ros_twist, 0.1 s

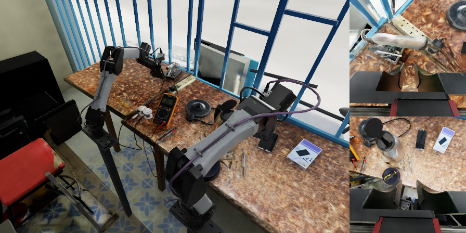R 280 -339 289, 66 19 -73, 26 -96 -1, 43. L 559 394 70, 57 -64 -52, -76 -65 -3, 29. Camera -278 -458 853, 54 48 -70, 67 -75 0

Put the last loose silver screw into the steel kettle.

right_twist: {linear: {x: 0.000, y: 0.000, z: 0.000}, angular: {x: 0.00, y: 0.00, z: 0.00}}
right_gripper: {position: 0.044}
left_twist: {linear: {x: -0.001, y: 0.003, z: -0.024}, angular: {x: 0.00, y: 0.00, z: 0.00}}
left_gripper: {position: 0.030}
